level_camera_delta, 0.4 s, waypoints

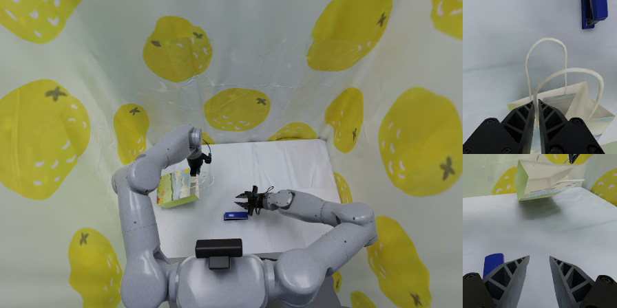R -1 1143 364, -85 48 21, 25 1 97, 22. L -187 1074 474, 1 98 -17, -6 -17 -98, 3. Camera 1239, -2 88 47, 100 2 0

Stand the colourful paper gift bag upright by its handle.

R557487489500500500500 L497448499501501488497
